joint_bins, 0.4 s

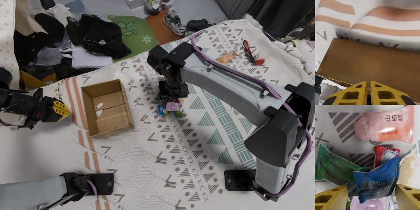R joints 42 133 113 -73 2 37, 331 -21 39, -1 -5 -100, 9 -99 5, 51. L joints 29 100 74 -84 27 -77, 245 359 120, -4 -54 -84, 93 29 -23, 4. Camera 138 48 551, 29 -1 -96, -2 -100 1

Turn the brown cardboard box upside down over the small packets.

119 114 130 114 128 120 135 128 128 128 128 128 128 10
